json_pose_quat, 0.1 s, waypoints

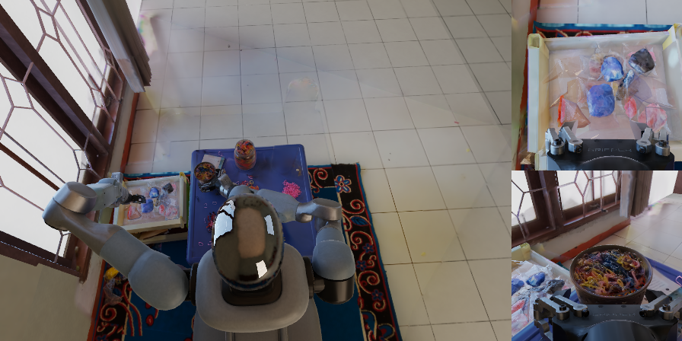R 573 206 441, 64 58 -50, 67 -75 -1, 103. L 474 538 394, 24 -1 -97, -1 -100 0, 76. Camera -139 -14 1738, 49 -1 -87, -6 -100 -2
{"right": {"position": [0.573, 0.206, 0.441], "rotation": [0.182, -0.810, -0.307, -0.466], "gripper": 0.103}, "left": {"position": [0.474, 0.538, 0.394], "rotation": [0.003, 0.993, -0.003, 0.120], "gripper": 0.076}}

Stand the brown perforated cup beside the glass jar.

{"right": {"position": [0.582, 0.208, 0.438], "rotation": [0.181, -0.808, -0.307, -0.469], "gripper": 0.075}, "left": {"rotation": [-0.001, 0.993, -0.006, 0.119]}}
